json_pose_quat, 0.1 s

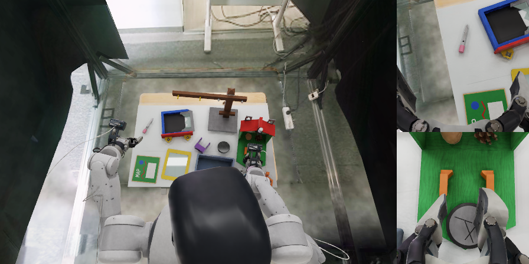R 394 -259 52, 75 -11 -65, -15 -99 -1, 35. L 455 358 211, 79 -18 -59, -23 -97 -1, 126. Camera 29 17 1239, 39 1 -92, 0 -100 -1
{"right": {"position": [0.394, -0.259, 0.052], "rotation": [0.029, 0.905, -0.069, 0.418], "gripper": 0.035}, "left": {"position": [0.455, 0.358, 0.211], "rotation": [0.048, 0.885, -0.106, 0.450], "gripper": 0.126}}

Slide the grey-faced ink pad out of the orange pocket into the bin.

{"right": {"position": [0.385, -0.261, 0.055], "rotation": [0.028, 0.933, -0.070, 0.353], "gripper": 0.062}}
